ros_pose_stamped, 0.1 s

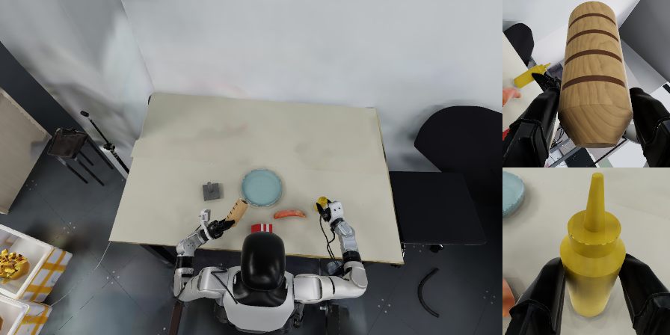R 357 -250 67, 85 40 -35, 44 -90 3, 38. L 233 110 146, 42 -82 38, -56 10 82, 48. Camera -95 42 1193, 47 1 -88, 7 -100 2
right_pose: {position: {x: 0.3570, y: -0.2503, z: 0.0674}, orientation: {x: -0.797, y: -0.195, z: -0.559, w: 0.117}}
right_gripper: {position: 0.0380}
left_pose: {position: {x: 0.2334, y: 0.1103, z: 0.1459}, orientation: {x: 0.555, y: -0.003, z: 0.379, w: 0.741}}
left_gripper: {position: 0.0480}

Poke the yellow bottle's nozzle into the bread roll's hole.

right_pose: {position: {x: 0.3614, y: -0.2310, z: 0.0921}, orientation: {x: -0.756, y: -0.229, z: -0.609, w: 0.063}}
right_gripper: {position: 0.0352}
left_pose: {position: {x: 0.2511, y: 0.0895, z: 0.1346}, orientation: {x: 0.582, y: -0.001, z: 0.359, w: 0.730}}
left_gripper: {position: 0.0458}
